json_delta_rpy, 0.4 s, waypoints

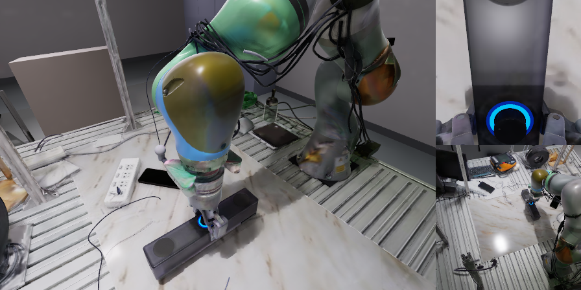R 550 13 61, 0 -1 -100, 1 -100 1, 60. Camera 731 317 574, -47 -66 -58, -81 58 0

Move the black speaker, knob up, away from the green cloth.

{"arm": {"position": {"x": -0.6, "y": 6.6, "z": 3.9}, "rotation": {"roll": 0.2, "pitch": -0.1, "yaw": -0.2}, "grip": 0.23}}
